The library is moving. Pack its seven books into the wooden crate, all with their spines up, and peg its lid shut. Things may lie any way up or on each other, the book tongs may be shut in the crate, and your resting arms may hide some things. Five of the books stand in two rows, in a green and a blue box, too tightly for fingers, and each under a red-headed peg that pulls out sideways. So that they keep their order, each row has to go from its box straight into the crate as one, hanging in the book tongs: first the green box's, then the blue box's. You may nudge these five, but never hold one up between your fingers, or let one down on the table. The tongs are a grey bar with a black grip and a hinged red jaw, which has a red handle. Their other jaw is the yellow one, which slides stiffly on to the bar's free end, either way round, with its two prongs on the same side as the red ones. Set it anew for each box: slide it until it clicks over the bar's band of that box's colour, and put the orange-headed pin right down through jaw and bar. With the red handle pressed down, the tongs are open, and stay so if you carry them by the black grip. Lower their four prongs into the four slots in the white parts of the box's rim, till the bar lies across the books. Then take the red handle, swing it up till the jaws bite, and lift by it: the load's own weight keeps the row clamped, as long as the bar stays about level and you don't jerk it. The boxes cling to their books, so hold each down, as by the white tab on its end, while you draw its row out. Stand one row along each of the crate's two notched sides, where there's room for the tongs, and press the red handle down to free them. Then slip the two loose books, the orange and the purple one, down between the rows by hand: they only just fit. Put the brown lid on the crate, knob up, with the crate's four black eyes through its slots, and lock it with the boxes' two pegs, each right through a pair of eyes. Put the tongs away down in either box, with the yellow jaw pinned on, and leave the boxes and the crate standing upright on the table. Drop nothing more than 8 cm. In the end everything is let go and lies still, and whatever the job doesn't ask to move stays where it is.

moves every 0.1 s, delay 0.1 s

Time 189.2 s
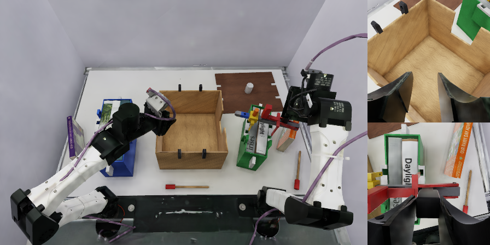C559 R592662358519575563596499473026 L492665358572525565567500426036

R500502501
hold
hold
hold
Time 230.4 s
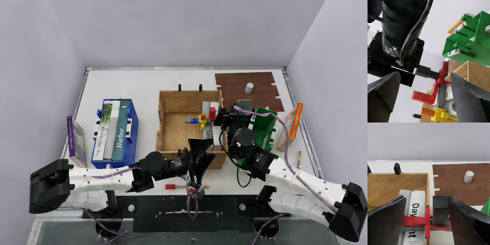C559 R541664370501496600600502499056 L526663326597487518519592465069

R509499499506498498500 L494467518491503500495
R508501501506498498500 L495468521490502501500
R507501502506498499500 L496469522490503501500
R505500502506498499500 L497474517492503501500
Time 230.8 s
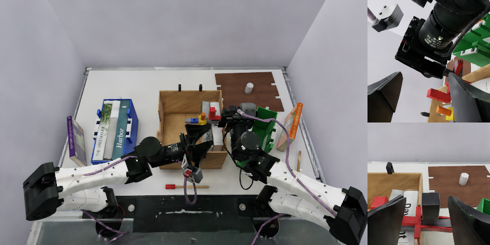C559 R545667370502493600600500498056 L524653334597487521521589459065

R502496501505498500500 L497473520492501499494
R498491500504497501500 L499476522491500500494
R497490499504497501500 L500480521491500500500
R498492499503498501500 L499477526490498499500
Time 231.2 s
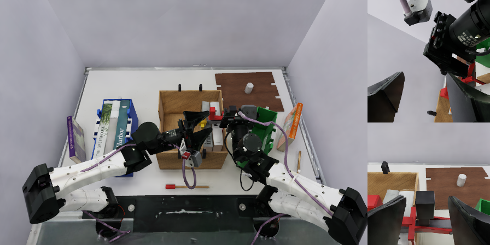C559 R546668371502490600600500498056 L523645342596486524524586454059

R498492499502498501500 L498477527490497498500
R498494499 L499480524491498498500
R498495499 L501478528489496497494
R498496500 L504479530488495497494
